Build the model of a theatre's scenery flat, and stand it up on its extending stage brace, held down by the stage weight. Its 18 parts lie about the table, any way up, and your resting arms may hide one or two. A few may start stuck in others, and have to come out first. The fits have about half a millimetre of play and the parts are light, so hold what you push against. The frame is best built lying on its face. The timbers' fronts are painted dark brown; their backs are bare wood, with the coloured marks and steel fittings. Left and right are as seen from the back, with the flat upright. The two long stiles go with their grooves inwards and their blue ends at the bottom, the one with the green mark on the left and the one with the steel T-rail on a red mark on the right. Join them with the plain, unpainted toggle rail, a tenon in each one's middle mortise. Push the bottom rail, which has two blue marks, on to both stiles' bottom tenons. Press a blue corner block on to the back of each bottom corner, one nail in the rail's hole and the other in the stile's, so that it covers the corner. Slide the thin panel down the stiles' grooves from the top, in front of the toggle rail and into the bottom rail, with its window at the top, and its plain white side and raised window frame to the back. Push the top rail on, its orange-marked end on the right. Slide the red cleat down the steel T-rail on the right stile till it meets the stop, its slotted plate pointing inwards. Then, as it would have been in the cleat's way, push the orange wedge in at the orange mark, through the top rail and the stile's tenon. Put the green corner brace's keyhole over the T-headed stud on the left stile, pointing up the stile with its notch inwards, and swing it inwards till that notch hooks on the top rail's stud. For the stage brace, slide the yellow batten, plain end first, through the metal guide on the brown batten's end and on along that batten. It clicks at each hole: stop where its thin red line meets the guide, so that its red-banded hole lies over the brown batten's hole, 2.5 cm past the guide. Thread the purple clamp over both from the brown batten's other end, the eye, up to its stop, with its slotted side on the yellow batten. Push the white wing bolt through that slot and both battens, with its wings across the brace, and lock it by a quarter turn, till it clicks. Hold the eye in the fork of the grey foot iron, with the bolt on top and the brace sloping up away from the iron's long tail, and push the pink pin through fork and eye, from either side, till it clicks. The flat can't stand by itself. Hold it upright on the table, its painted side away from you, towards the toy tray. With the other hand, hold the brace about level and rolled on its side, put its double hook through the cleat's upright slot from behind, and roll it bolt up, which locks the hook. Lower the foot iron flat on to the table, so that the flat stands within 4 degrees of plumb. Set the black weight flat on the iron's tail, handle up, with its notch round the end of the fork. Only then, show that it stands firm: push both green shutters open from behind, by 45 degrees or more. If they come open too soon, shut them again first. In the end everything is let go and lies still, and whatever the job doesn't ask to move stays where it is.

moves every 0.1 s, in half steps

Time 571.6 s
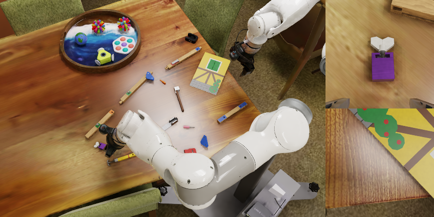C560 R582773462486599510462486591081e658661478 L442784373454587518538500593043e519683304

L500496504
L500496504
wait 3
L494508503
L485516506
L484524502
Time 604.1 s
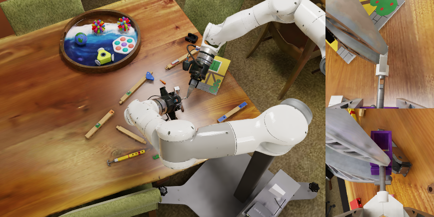C560 R525781429458551425508585553027e618694476 L517784428554560559535548419024e509687331

R506498503
R506498501
R504498500
R504496500
R504496500e496488500
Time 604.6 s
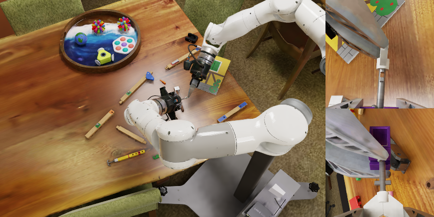C560 R526781429458551425508584553027e619694476 L517784428554560559535548419024e509687331

R504496500e496488500
R504496498
R504496498
R504494500
R504494500
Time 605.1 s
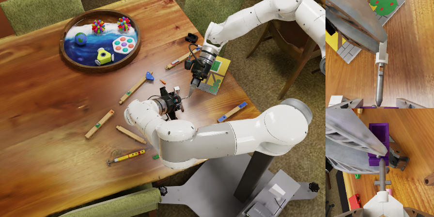C560 R527781430458551425508584553027e619692476 L517784428554560559535548419024e509687331

R504496498
R506496499
R506496501
R506496501
R504498498
